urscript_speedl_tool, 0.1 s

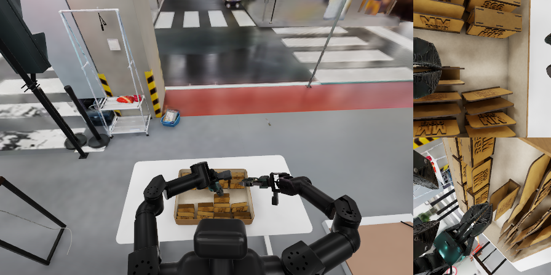R 201 1035 617, -85 44 28, -51 -57 -64, 49. L 90 1147 597, 40 92 1, 3 0 -100, 3. Camera 1249, -1 72 69, 100 1 0

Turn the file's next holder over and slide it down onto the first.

speedl(in_tool([0.002, 0.005, 0.002, -0.18, -0.21, 0.34]), a=5) # right
rq_move(122) # right
speedl(in_tool([0.061, 0.005, -0.122, 0.00, 0.00, 0.00]), a=5) # left
rq_move(255) # left
